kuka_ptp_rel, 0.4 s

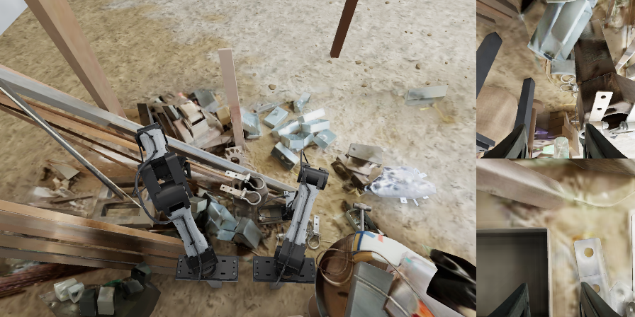R joints -19 169 57 45 -10 -25, 329 -212 61, 43 4 -90, 13 -99 2, 37. L joints 27 112 88 -83 15 -39, 283 228 452, -14 -36 -92, 93 -36 0, 40. Camera -170 -1 1298, 55 3 -83, 3 -100 -2

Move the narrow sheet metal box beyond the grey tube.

R: PTP_REL {A1 0.21, A2 2.27, A3 2.94, A4 -0.55, A5 0.37, A6 0.76}
R: GRIP(35.7)
L: GRIP(40.3)
